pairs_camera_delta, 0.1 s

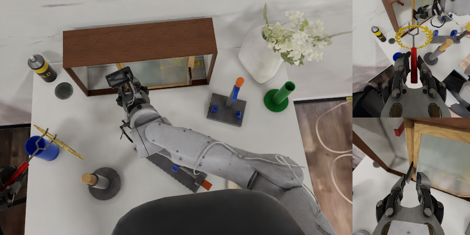R -153 -102 907, -40 -62 67, 90 -42 14, 28. L -386 140 715, 48 -57 67, 84 52 -16, 16. Camera 975, 0 -28 -96

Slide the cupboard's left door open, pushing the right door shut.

R: position x=+31 y=-4 z=+4 rotation rx=-1.0 ry=+1.1 rz=+2.0 grip=-1 | L: position x=+0 y=+0 z=+0 grip=-16
